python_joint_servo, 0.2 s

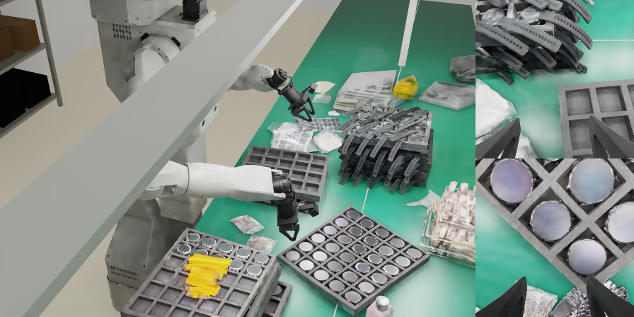R joints -47 -63 71 100 -102 -53 -34, 557 -303 102, 24 8 -97, 29 -96 -1, 52. L joints -9 37 -8 -134 77 54 -60, 477 250 245, 72 1 -69, 0 -100 -1, 59. Torso joints -273. Base. Camera 849 -1641 1337, -28 78 -56, 94 34 0
right.servo_j([-0.817, -1.091, 1.236, 1.748, -1.785, -0.931, -0.598])
right.gripper.move(0.052)
left.servo_j([-0.155, 0.646, -0.147, -2.343, 1.349, 0.949, -1.040])
left.gripper.move(0.059)
torso.move(-0.273)
base.move(0.000, 0.000, 0.000)

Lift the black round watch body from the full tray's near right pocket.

right.servo_j([-0.922, -1.091, 1.375, 1.706, -1.794, -0.914, -0.550])
right.gripper.move(0.053)
left.gripper.move(0.060)
base.move(0.000, 0.000, 0.001)
